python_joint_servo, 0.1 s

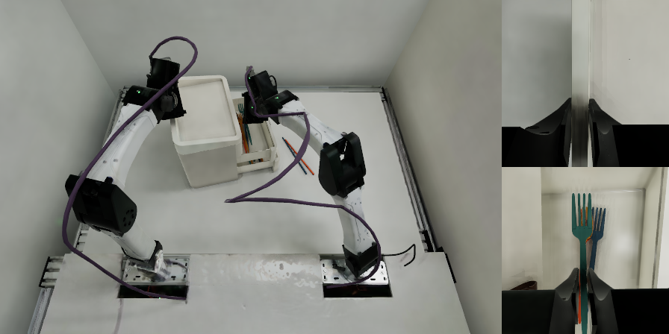R joints 34 127 116 -34 0 23, 477 29 150, 57 38 -73, 27 -93 -27, 6. L joints -14 94 96 -50 -21 -20, 415 254 262, 69 18 -70, 26 -97 0, 15. Camera -175 12 950, 50 0 -87, 1 -100 0
right.servo_j([0.589, 2.222, 2.027, -0.602, -0.005, 0.406])
right.gripper.move(0.006)
left.servo_j([-0.245, 1.635, 1.675, -0.877, -0.358, -0.354])
left.gripper.move(0.015)

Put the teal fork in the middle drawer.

right.servo_j([0.603, 2.260, 1.974, -0.528, 0.028, 0.430])
right.gripper.move(0.000)
left.servo_j([-0.243, 1.654, 1.686, -0.893, -0.350, -0.361])
left.gripper.move(0.000)
